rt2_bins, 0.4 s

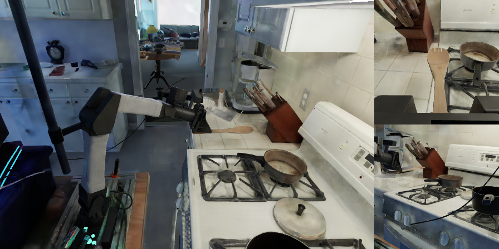R 429 296 133, 94 8 -34, 9 -100 1, 20. Camera 300 -488 602, 4 87 -49, 100 -4 1

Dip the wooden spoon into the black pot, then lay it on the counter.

0 142 167 106 128 124 142 255
